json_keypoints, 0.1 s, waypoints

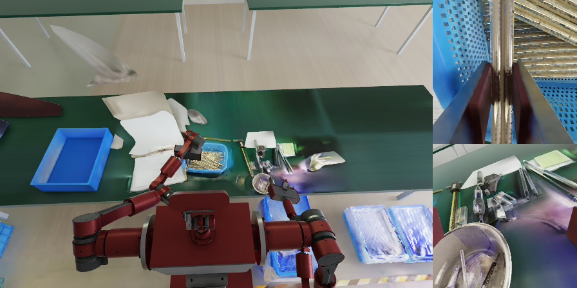R 384 -416 95, 93 1 -37, -11 -94 -31, 92. L 547 120 70, -1 11 -99, -15 -98 -11, 14. Camera -165 -40 1320, 56 -2 -83, -4 -100 -1
{"right": {"points": [272.7, -417.8, 139.1, 390.4, -363.4, 112.7, 378.3, -468.8, 77.7]}, "left": {"points": [548.4, 106.8, 189.8, 544.1, 103.3, 68.7, 549.2, 136.5, 72.3]}}

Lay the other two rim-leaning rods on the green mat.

{"right": {"points": [271.8, -416.1, 140.4, 389.5, -361.5, 114.1, 377.5, -466.9, 79.0]}, "left": {"points": [519.8, 109.3, 222.5, 523.0, 106.2, 102.1, 531.4, 124.3, 103.6]}}
